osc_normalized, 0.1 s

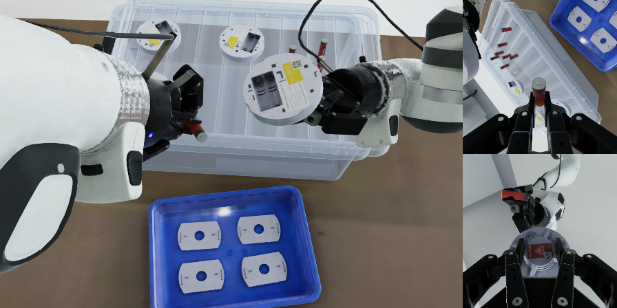R 340 -28 454, -52 73 44, -77 -62 12, 46. L 312 95 442, 48 -29 -83, -58 60 -54, 13. Camera 1 13 910, 50 4 -87, 7 -100 -1

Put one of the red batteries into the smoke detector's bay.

[0.000, 0.000, 0.000, 0.000, 0.000, 0.000, 0.88, 0.008, -0.045, 0.099, 0.081, -0.068, -0.038, 1.00]
